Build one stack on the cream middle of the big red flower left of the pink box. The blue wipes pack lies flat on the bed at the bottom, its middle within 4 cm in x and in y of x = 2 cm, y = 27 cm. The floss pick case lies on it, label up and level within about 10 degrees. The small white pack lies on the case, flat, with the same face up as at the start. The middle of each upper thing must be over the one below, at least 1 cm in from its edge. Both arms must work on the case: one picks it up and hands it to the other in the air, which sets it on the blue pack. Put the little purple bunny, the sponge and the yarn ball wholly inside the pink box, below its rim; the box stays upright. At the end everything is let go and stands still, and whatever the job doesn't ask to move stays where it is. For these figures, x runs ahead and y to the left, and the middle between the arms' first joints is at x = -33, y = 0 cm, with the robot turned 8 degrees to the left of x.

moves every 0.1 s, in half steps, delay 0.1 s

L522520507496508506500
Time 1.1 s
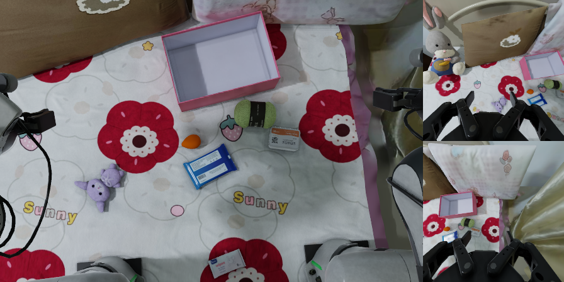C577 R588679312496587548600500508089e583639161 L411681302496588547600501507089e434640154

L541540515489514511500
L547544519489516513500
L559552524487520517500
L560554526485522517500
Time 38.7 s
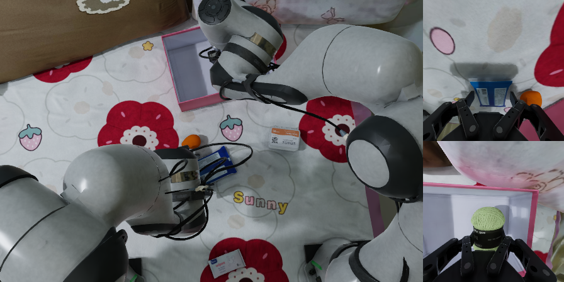C577 R520761366521597515595476521064e570633279 L495780290547586519458503591089e448621244

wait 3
R500502496
R500502496
R500502496
hold
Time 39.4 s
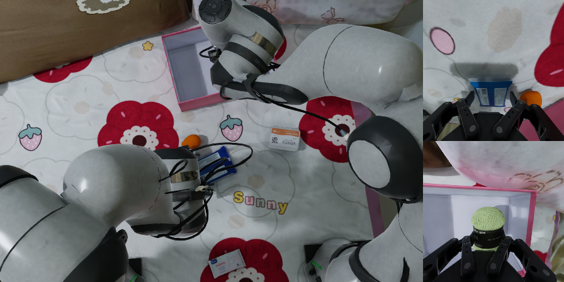C577 R520761366521597515595476521064e571633278 L495780290547586519458503591089e448621244

hold
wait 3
R498520502 L500502500500500498500
R498540504
R498550506 L500502498500500498492
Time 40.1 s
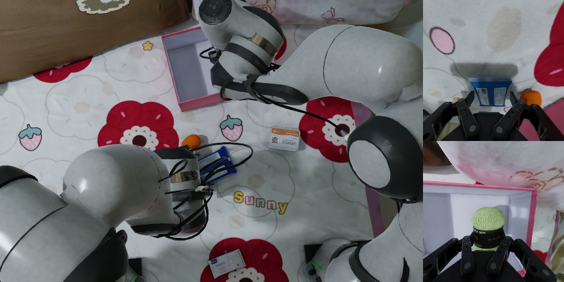C577 R521762365521597514595476521064e571633279 L495780290547586519458503591089e448620244

R495558510 L500504498500500498492
R493556516 L500504498500500498488
R493552518 L498504498500500498495
R491542519506502500490 L498504498500500498490
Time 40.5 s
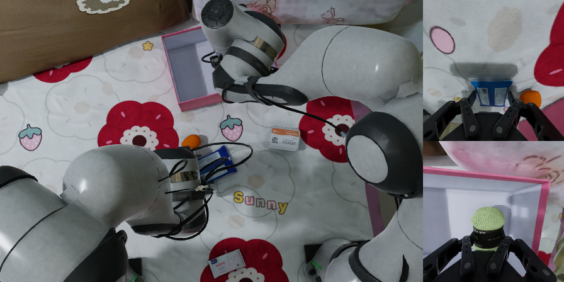C577 R521767363521597512595477522064e571634280 L495780290547586519458503591080e448620244

R489534521508502501490 L498506496500502498493
R489526521508502499490 L498506496500502498480
R489524521508500499490 L496506496500502498480
R489522521508500499526 L496506496500500500480
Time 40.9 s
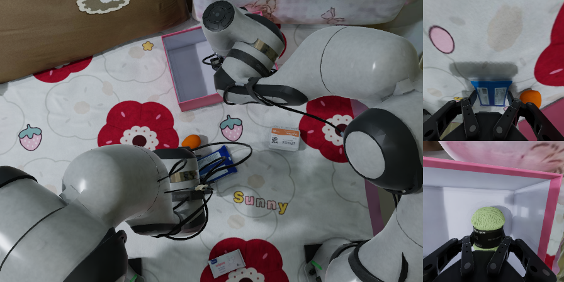C577 R522769363521597512595477522064e571635281 L495780290548586519458503591079e448620244

R491520521506500498526 L496506496
R491520521506500500526 L496498496
R491520521506502500518 L496492496
R491518519506502500505 L494462496
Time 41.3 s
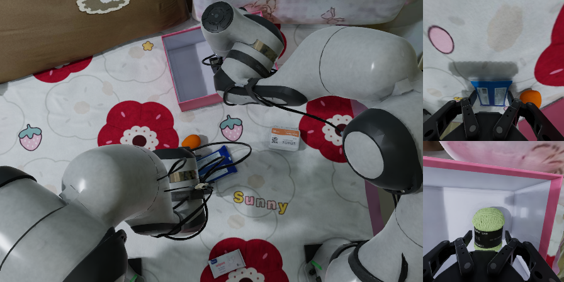C577 R521770364521597513595477522087e570636281 L495780290548585520458503591079e448620243

R491514517 L494432498
R491508513 L494416498
R495462510 L473390510502502502490
R500420504 L455374519506504504490
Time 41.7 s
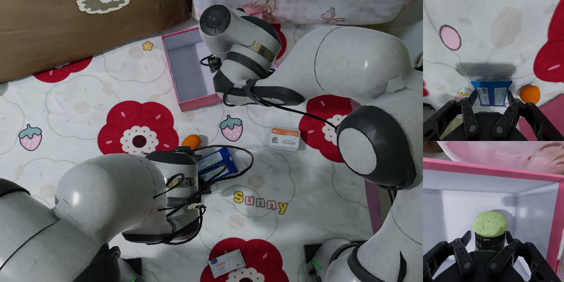C577 R520772366521597515595477520089e569637283 L496775290549585517459505591079e446618237

R507392492 L453398519511510511490
R514378475 L463424514515516511490
R523374461494498498500 L478454507517522513490
R527402458492498497500 L490476503511518513490
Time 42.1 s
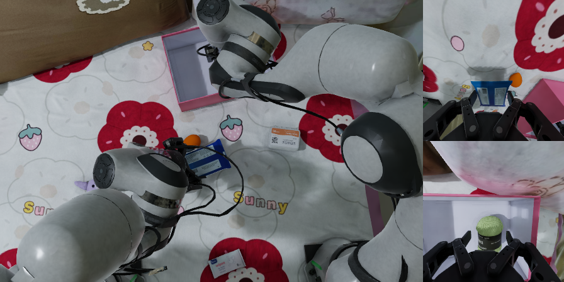C577 R518760369520596517595477519089e570634279 L490762292547586518465499594079e440614221

R538428440494508502500 L495484508513526517490
R545452425496520506500 L493484514517534521490
R548468417497534510500 L491480517522542526490
R545474419499544514500 L489478519524544526490
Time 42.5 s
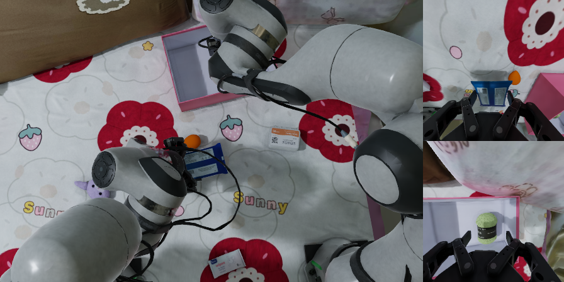C577 R520750367519597516597478513089e571628273 L488762291544589516479493597079e439613218

R543478421501550516500 L487476521526548526490
R543480421503552516500 L485476521526548526490
R545484419503554516500 L484474523526550528490
R548486417503554516500 L484474523524550528490
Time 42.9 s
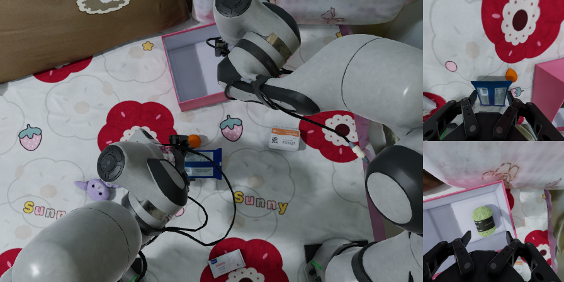C577 R524748360515598514598486489089e573623266 L486762292537592514504483598079e439613217

R550488413503554516500 L484474525524550526490
R554490413503554516500 L482474527525548524490
R556490411503554516500 L482474527523548524490
R558492412501556514500 L482474529522550526490
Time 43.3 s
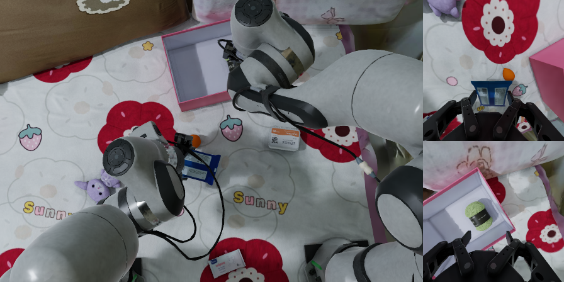C577 R528748352510599511593495462089e574619259 L484761292529595513531478592079e439613216

R560492412501556514500 L484474529522550526490
R558492414501556514500 L484474529521550523490
R560492414501556514500 L486476529519550523490
R560494414501556512500 L484476529519552523490
